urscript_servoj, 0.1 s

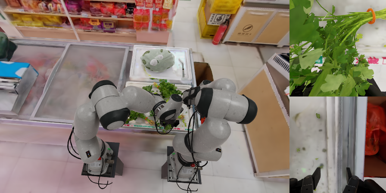R joints -10 2 -4 -157 0 159 -14, 383 -398 89, 0 -1 -100, -1 -100 1, 54. L joints -59 19 -6 -127 -12 141 -55, 199 -190 100, -18 1 -98, -1 -100 0, 45. Camera -200 -21 1226, 50 2 -86, 7 -100 2
servoj([-0.1824, 0.0415, -0.0705, -2.7364, -0.0063, 2.7717, -0.2449]) # right
rq_move(101) # right
servoj([-1.0234, 0.3345, -0.1040, -2.2174, -0.2065, 2.4546, -0.9646]) # left
rq_move(127) # left

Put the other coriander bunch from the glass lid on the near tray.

servoj([-0.1824, 0.0415, -0.0707, -2.7364, -0.0058, 2.7714, -0.2461]) # right
rq_move(102) # right
servoj([-0.9992, 0.3631, -0.0894, -2.1750, -0.1962, 2.4319, -0.9355]) # left
rq_move(126) # left
